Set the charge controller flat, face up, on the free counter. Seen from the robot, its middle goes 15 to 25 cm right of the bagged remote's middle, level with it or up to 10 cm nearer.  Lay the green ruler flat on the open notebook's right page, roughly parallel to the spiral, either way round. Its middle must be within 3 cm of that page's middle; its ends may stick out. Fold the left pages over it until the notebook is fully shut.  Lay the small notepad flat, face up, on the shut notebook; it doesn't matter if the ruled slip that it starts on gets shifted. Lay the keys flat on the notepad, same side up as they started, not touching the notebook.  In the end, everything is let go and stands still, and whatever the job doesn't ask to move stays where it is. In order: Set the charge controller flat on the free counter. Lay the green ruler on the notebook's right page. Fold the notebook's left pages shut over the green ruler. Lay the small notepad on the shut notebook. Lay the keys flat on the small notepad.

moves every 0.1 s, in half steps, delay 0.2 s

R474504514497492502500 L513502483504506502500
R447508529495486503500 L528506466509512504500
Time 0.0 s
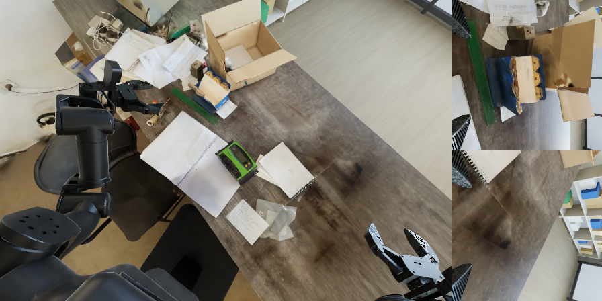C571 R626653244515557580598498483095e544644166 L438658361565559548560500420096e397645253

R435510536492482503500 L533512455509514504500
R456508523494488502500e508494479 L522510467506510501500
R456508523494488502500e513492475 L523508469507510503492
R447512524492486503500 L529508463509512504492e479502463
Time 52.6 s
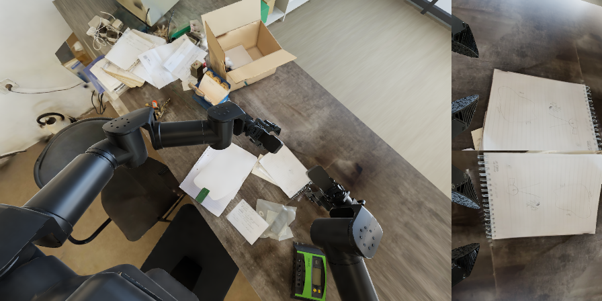C571 R593687275514592538578467552050e575619173 L554686323558581507441548435054e436615291

R507500503 L509504506
L505500504
hold
hold
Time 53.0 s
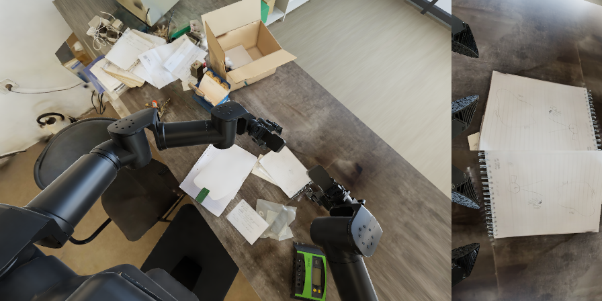C571 R594688275515592537579467552050e575619173 L556687324558581507442547434054e439615290

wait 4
R497530502499502498500 L500530500
R494558506 L503560498
R488552500 L500554496
R492534495 L498536497
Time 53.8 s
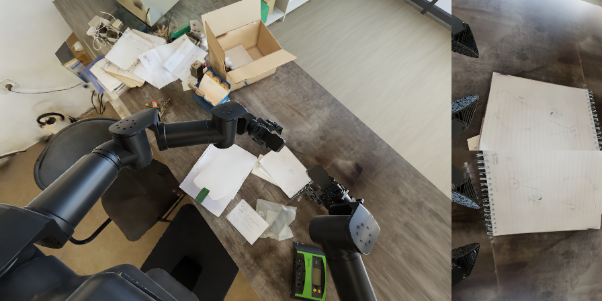C571 R594691276516591537579465551050e574620174 L556689325558581507442548434054e440615289

R499528498 L500526500
R499524498 L499526498
R498516497 L499520498
R493510507 L505512490
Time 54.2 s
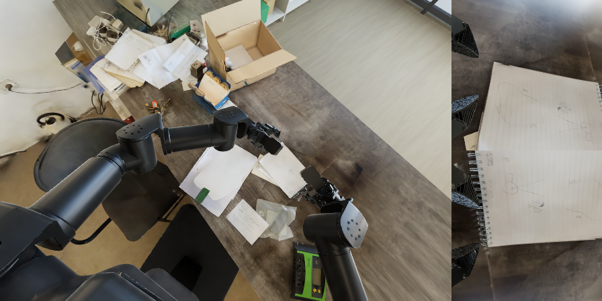C571 R593698276516592537579466552050e572623175 L556697324558581507442547434054e443617287

R486510516 L513508480
R481504519501498502500 L518506472497502499500
R482500516504496502500 L517502470496506498500
R480488513504496502500 L515488471498506497500
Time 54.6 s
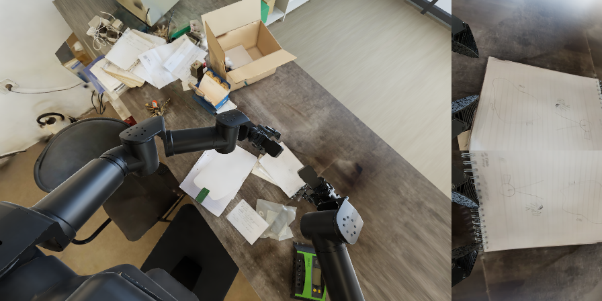C571 R592700278516592536579466551050e570624176 L557699323558581507442547434054e444618286

R480476510 L515476471498506497500
R483458511 L516458473498506497500
R485446514 L517446475
R488460515 L518460477498504497500
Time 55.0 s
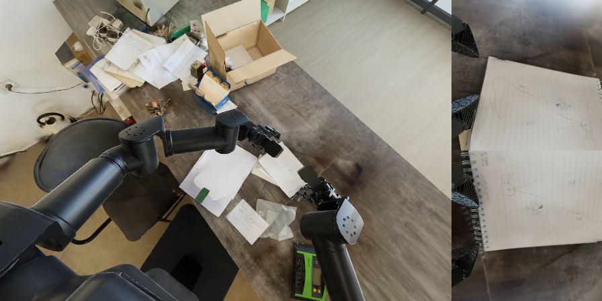C571 R592698277515592536579467551050e571624176 L557697323557582507441547434054e443618286

R488482515 L517480475498504497500
R486492511 L516492473496506498500
R484492512 L516494473496506498500
R486492511 L517494475498504497500
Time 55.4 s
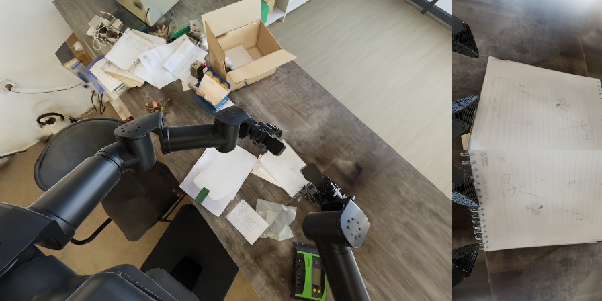C571 R592693278516592537579466551050e572622176 L557692323557582508442547434054e442616288

R486494511 L519494474498504497500
R486494511 L518494472498506497500
R486494511 L518494472498506497500
R486494511 L518494472498506497500
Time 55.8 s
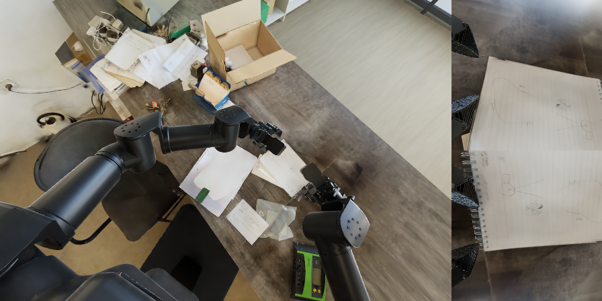C571 R592693278516592537579466551050e572622176 L557692323557582508442547433054e442616288

R486494511 L518494472498506497500
R486494511 L518494472498506497500
R486494511 L518494472498506497500
R486494511 L518494472498506497500
R466476517501492502500 L489482476498502497500
R446456520501490502500 L463468479498498497500
R456460523504490502500 L474476481
R456472523506490501500 L471482481496500498500
R440478521503490501500 L453482478496498498500
R437480521501490502500 L456484483
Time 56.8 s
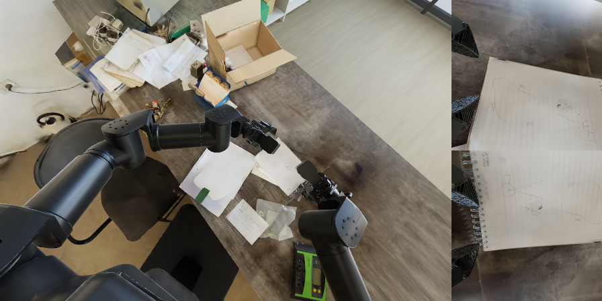C571 R586688279514592537577467554050e573621178 L549688324557582510444547432054e432616291

R435488525503490501500 L454490484498498497500
R431490525503490501500 L447492484498496497500
R423494525502488503500 L443498484497496499500
R425492524502488503500 L444498483497498499500
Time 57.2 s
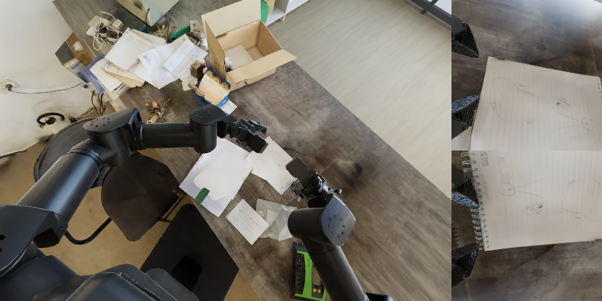C571 R576686282513592537574466558050e572621181 L537686324557581512447547429054e421617292

R425492524503490501500 L442496483498498497500
R424492522503490501500e476518525 L443496484498496497500e436508486
R424492518502488503500e475520521 L442498480499496498500e439508482
R420498513502488503500 L441498474498496497500
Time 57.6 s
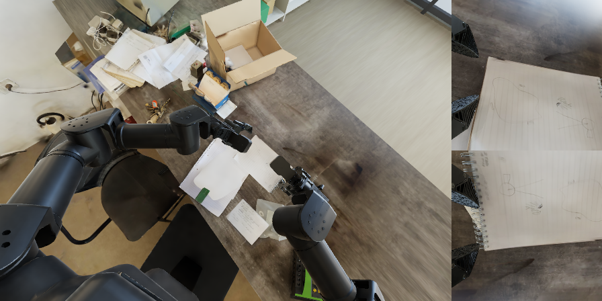C571 R564686285511592538571466562050e570623186 L523686325556582515451547427054e407616292

R424498511501490502500 L443498474498496497500
R422496507501488502500 L444498472496496498500
R423492506502488503500 L442496468497496499500
R427494504502488503500 L445496466499498498500
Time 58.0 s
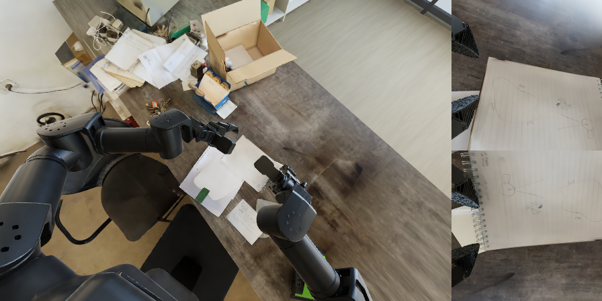C571 R552686286509592538568466565050e566626190 L509686324555581518455547424054e394616288

R428492498503488501500 L446498461498498497500
R426492495501490502500e474518512 L444498457496496498500
R426494495502490503500e473520510 L445498459497496499500
R424502489502490503500 L447498458498496497500
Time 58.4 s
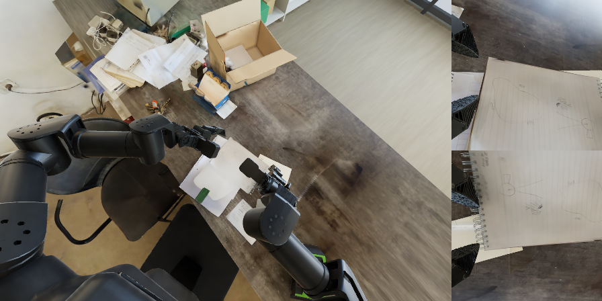C571 R541686285507592539564466569050e563627192 L495686321554581521459547422054e382612285

R425500483499488503500 L447498453498496497500
R430498487499488503500 L452498455
R442510494503492501500e467526497 L463512460498498497500e463484476
R449522494503492501500e460536485 L470524464e473494477
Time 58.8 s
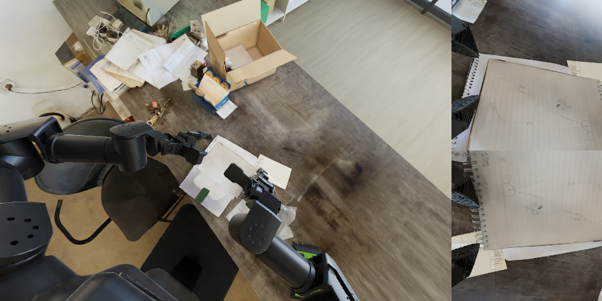C571 R528687282504592539560467573050e559630194 L482686316553581524464547419054e372606281

R456528487498494504500 L485524465
R473524496 L503522475
R483524504 L514524484
R483528499e468528473 L516526480
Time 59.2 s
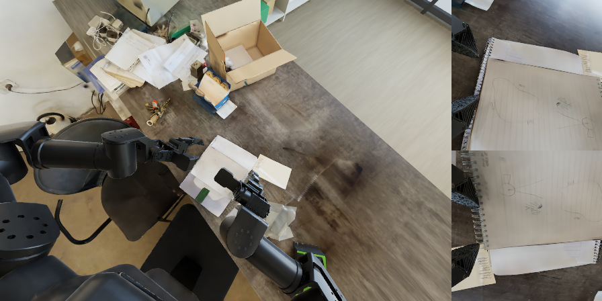C571 R522691281504592540558466574050e554634192 L475691313552581525466547419054e367603277

R487518499e471526476 L513516483498502497500
R488514496 L512508485
R493506497 L509502492499502498500
R497500499 L504500495
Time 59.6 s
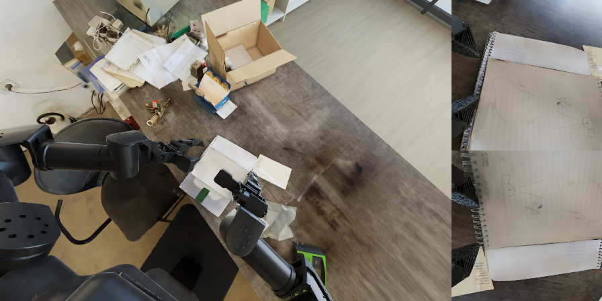C571 R522695281504592540557465574050e550638189 L474695312552581525466547419054e367605277

R501498497 L501498497
R505496497500502500500e485512484 L498498501500500500500
R507498496e481516481 L494500506
R504508491 L493500507
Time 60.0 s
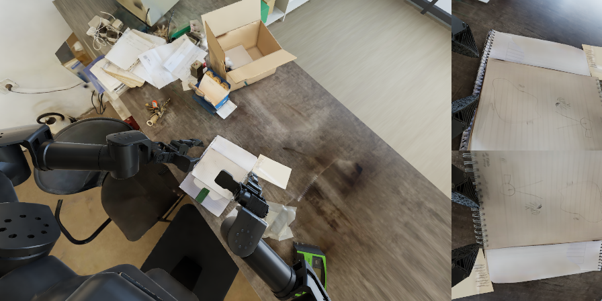C571 R522696281503592540557466575050e550639187 L474696312553581524465547419054e367605276

R505504492 L493500507
R505502497 L495500503
hold
hold
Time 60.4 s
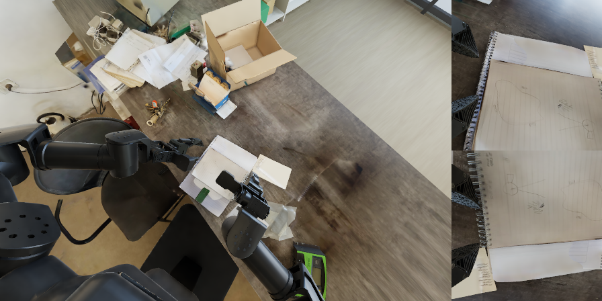C571 R523695280503592540558466574050e548640185 L473696313553581525465547419054e366604277

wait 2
R502460499 L493456507500494500500
R502422499 L488412515498490501500
R522414505 L478424540498484501500
R539430499e528482496 L463460554494476502500
R542448492e518494484 L458484550493478504500
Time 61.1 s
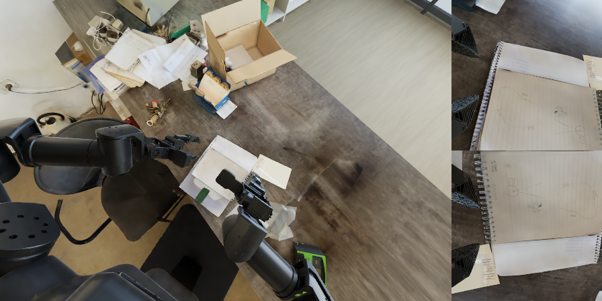C571 R523687279502592539558467574050e552637188 L471686315550582526470545416054e365599277

R544464484 L460488556495478503500
R555468479 L454494555492474503500
R558470482 L458494553495476503500
R558472482 L460494552495476503500
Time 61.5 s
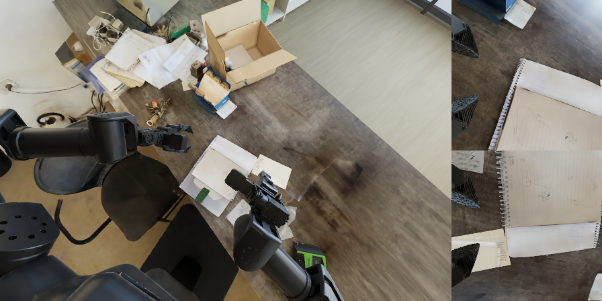C571 R532676277503592540558466574050e558634186 L463683324544585528484538409054e364594278

R560472479 L457494556493472504500
R558474480 L461494554495476503500
R558472480 L464492551494478502500
R560470479 L455496552490474504500
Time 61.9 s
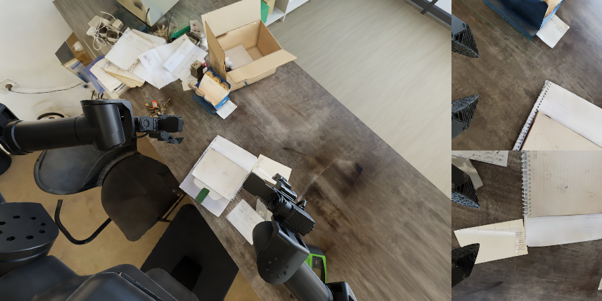C571 R542671273502592540558466574050e564630180 L454683333537588530498533406054e364593278

R558472482 L463494550492476503500e509520504
R531486490 L463494550494476502500e512524504
R510498496 L457498551492472503500
L461500544492476503500
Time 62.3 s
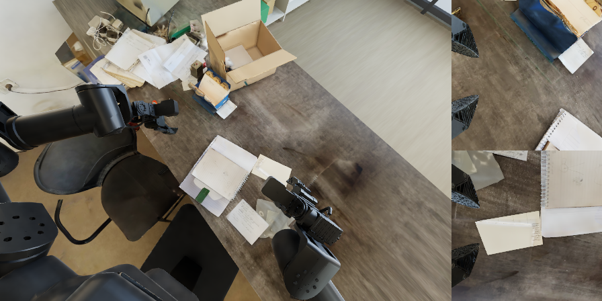C571 R554665269503592540558466574050e569626172 L445682344529590531515528405054e366596280

Re510488501 L465496546491476501500
Re513486501 L458498553489472502500
R503496501 L465498549492476503500
L467506545492476503500
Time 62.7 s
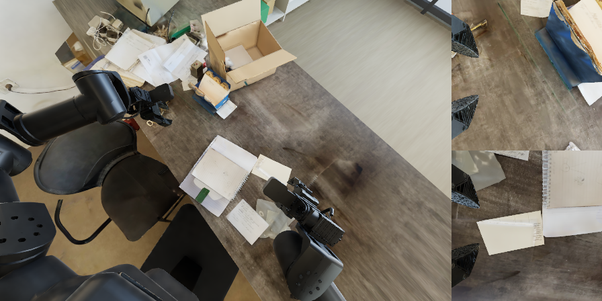C571 R554666269503592540558466574050e570625172 L436682353521593530532522408054e369599281

L465510546492476503500
L467510542492478503500
L482504523496488500500
L489508516497490499505
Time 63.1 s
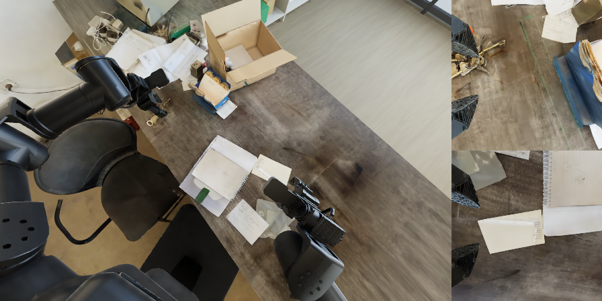C571 R554665269503592540558466574050e571625172 L428683363514595527547517414054e375602285

L487514517496488500505
L486514519497488502500
Re508490502 L489510516497490502500
Re508490502 L491510513497492502500
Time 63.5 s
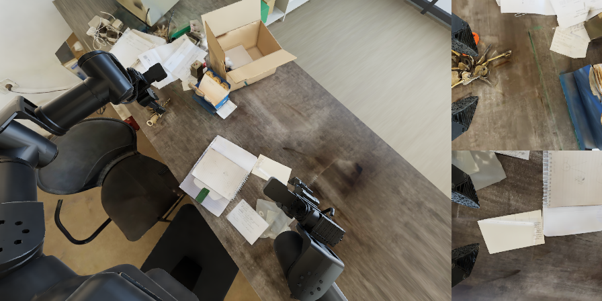C571 R554665269503592540558466574050e571624172 L425685367512596526555515418057e379604287

L494508509498494501500
L494506506497496499500
L494506509497496499500
L495506510498494501500
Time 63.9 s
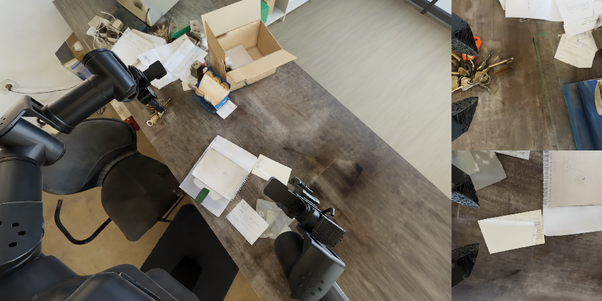C571 R554665269503592540558466574050e572623172 L423687369510596525559514420058e382605289

L497506507
L499504503
hold
hold
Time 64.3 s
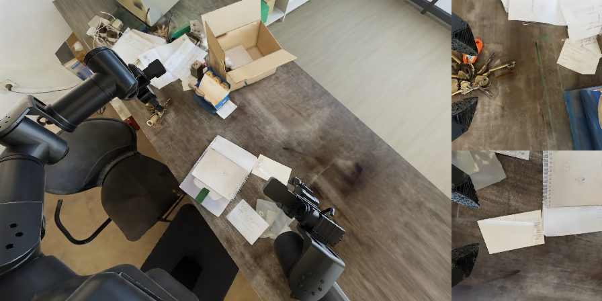C571 R554665269503592540558466574050e572623172 L422688371508597524561514422058e384605290

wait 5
L500530500
L499560498
L496568490
L496552493
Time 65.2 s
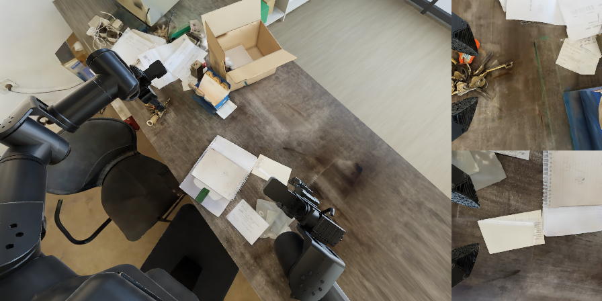C571 R554665269503592540558466574050e572623172 L422692371509597524561514422058e385606290

L496538498
L497522499498498501470
L496508498498500501470
L500500500500500500477
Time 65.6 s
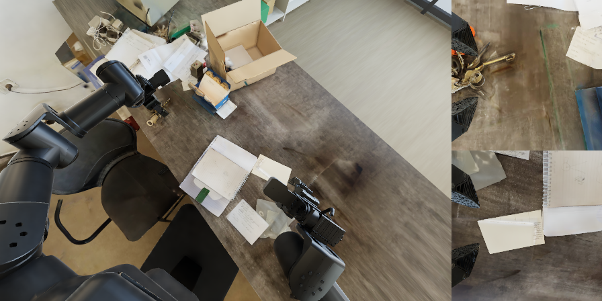C571 R554665269503592540558466574050e572623172 L422701371509597524561514422055e387610289

L497500499500500500491
hold
hold
hold
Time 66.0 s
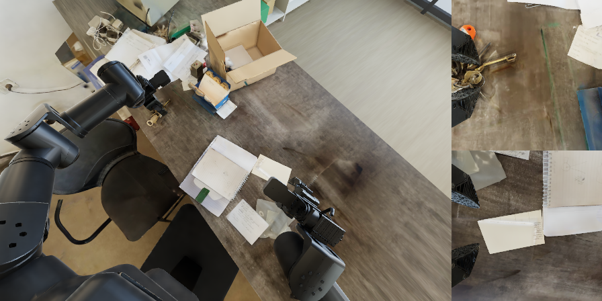C571 R554665269503592540558466574050e572623172 L422702371509597523561513422032e388610289

L499502498500500500475
hold
hold
hold
hold
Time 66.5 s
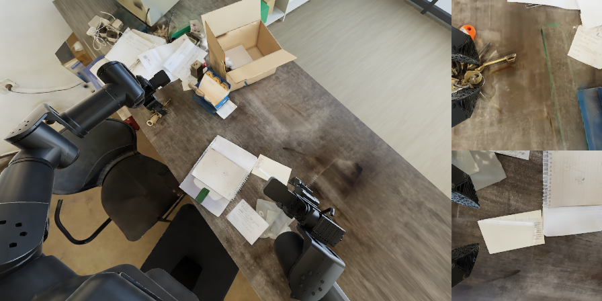C571 R554665269503592540558466574050e572623172 L422702371509597524561513422032e387610289

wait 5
L500488500
L500476500
L499450503
L503428508
L504448514
L506476513
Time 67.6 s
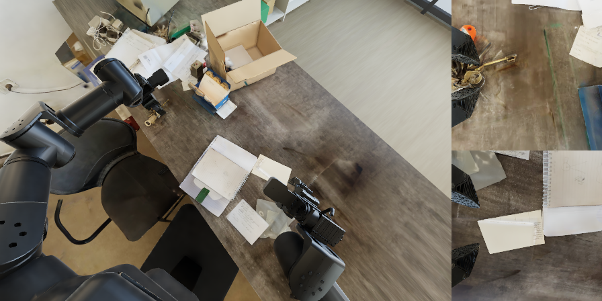C571 R554665269503592540558466574050e572623172 L421697369508597522561513422032e386609289

L503492505
L503492505
L503492505
L502492506
L502492506
L500494504
hold
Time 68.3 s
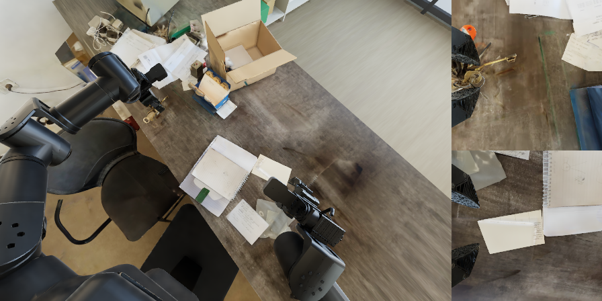C571 R554665269503592540558466574050e572623172 L422692370509597523561513422032e385607289

hold
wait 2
L520480475500514500490
L542460450500530500490
L548466441500536500490
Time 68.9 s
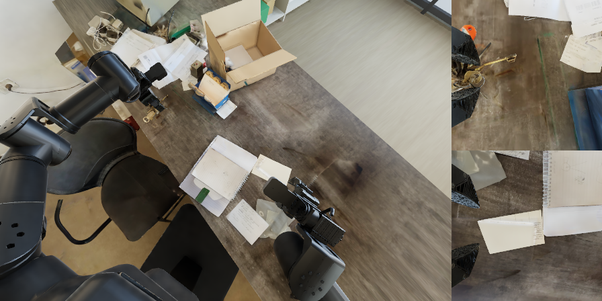C571 R554665269503592540558466574050e572623172 L422691370509597523560513421032e384606289

L542480440499534503490
L532492454499524503490
L536498456500524500490
L540500448500528500490
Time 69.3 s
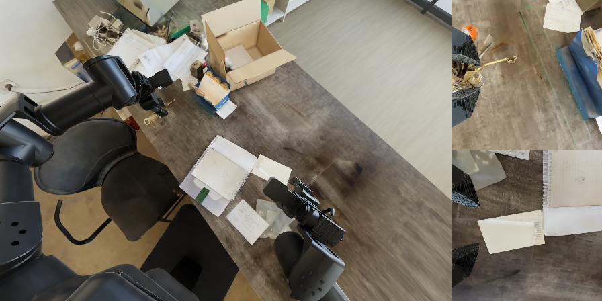C571 R554665269503592540558466574050e572623172 L431684359514597521541514410032e378601287

L535502451500524500490
L537504450500524500490
L541504445500528500490
L539504449497524499490
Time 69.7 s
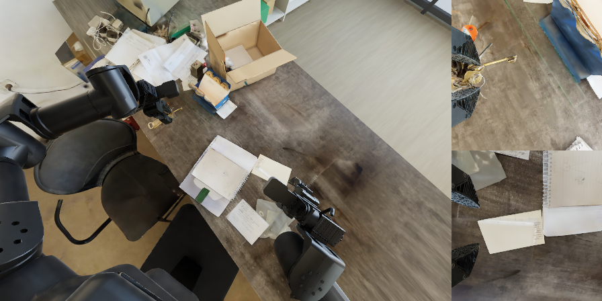C571 R554665269503592540558466574050e572623172 L439684350517597519525514404032e375600286

L536504449498524501490
L542500447500528500490
L540502451499524498490
L537502453500524500490
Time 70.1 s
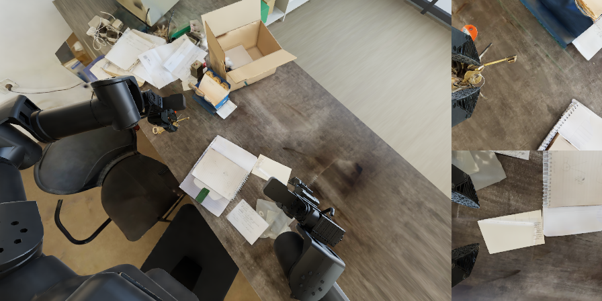C571 R554665269503592540558466574050e572623172 L446684340520597515507514401032e374599285

L542500447500528500490
L542500450499524498490
L540502451500524500490
L546502445500528500490
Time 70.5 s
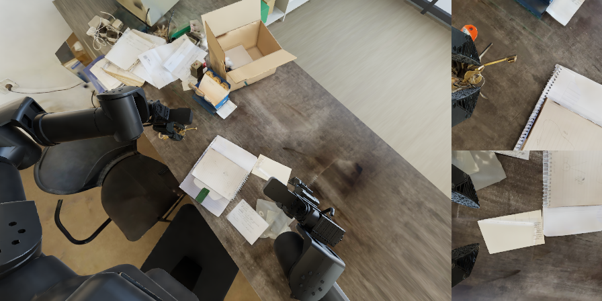C571 R554665269503592540558466574050e572623172 L454684330522597511489514402032e374599286

L542502447499526498490
L542502450499524498490
L546502445500528500490
L542500447497526499490
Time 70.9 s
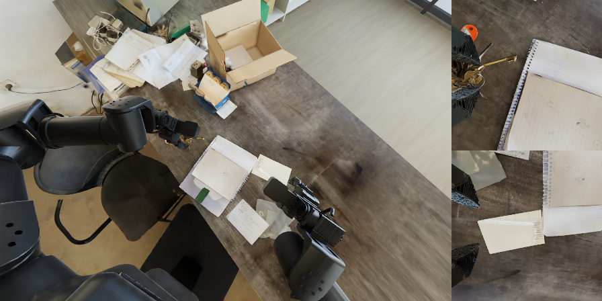C571 R554665269503592540558466574050e572623172 L462684320524597507472514405032e376600286

L540500448497524499490
L545500448500528500490e521522503
L542502447499526498490e521522503
L540504444499524498490
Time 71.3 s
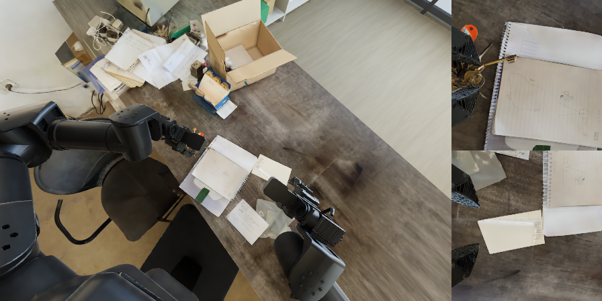C571 R554665269503592540558466574050e572623172 L470684311524597503455514412032e379602288

L542504443500528500490
L542502447497526499490
L540500451498524501490
L544500446500528500490
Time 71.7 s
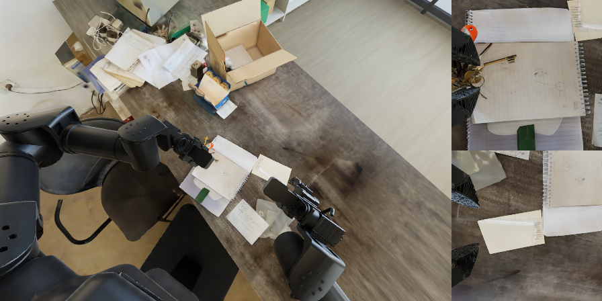C571 R554665269503592540558466574050e572623172 L478684300525597498440514421032e384605289

L540500448499524498490
L537504450500524500490
L540506448500528500490
L537508450497524499490
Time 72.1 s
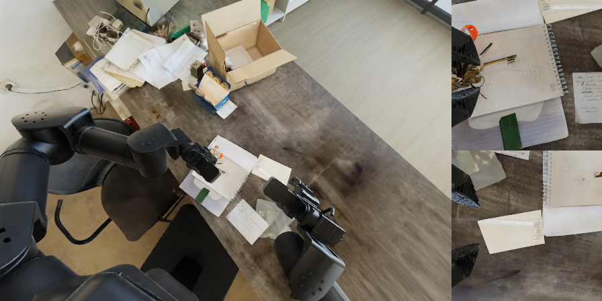C571 R554665269503592540558466574050e572623172 L486684291524597494427514433032e390607291

L524520471500514500490e524522497
L516530480500510500490e516524492
L509534477498508501490
L507522488
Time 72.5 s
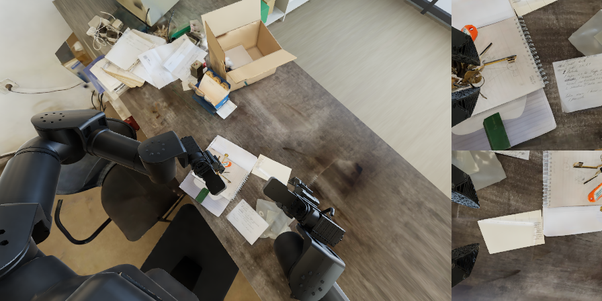C571 R554665269503592540558466574050e572623172 L492687283523597491419514444032e396610292

L505520492
L502520496
L500518496
L501516494
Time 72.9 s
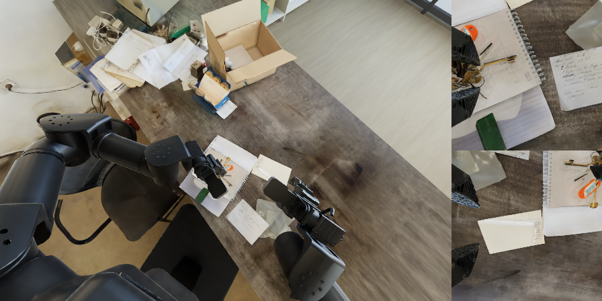C571 R554665269503592540558466574050e572623172 L493691282523597491417514446032e397613291

L502516496
L501516494
L500514496
L501510494
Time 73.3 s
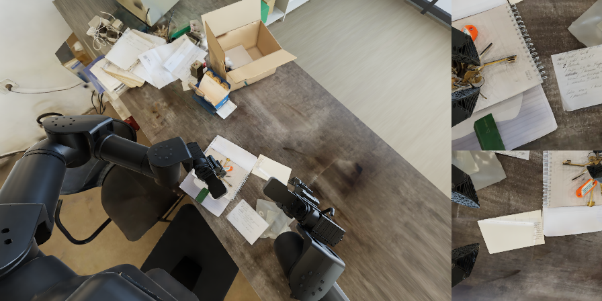C571 R554665269503592540558466574050e572623172 L493694282522597491417514446032e398614291

L502506496497502499522
L502504496499502498522
L502502499500500500519
L498502497498500501508
